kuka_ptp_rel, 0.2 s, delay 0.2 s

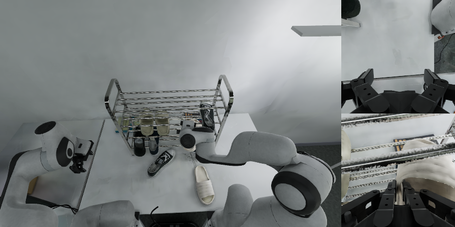R joints 80 -24 -54 -147 -84 143 54, 489 -98 279, 66 -7 -75, -15 -99 -4, 9. L joints 10 -53 18 -151 13 99 67, 244 452 368, 1 -3 -100, -100 6 -1, 85. Camera -81 -4 1135, 65 1 -76, -1 -100 -2

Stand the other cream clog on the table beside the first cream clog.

R: PTP_REL {A1 -0.05, A2 -0.12, A3 4.32, A4 -0.30, A5 4.30, A6 -7.25, A7 6.58}
R: GRIP(0.0)
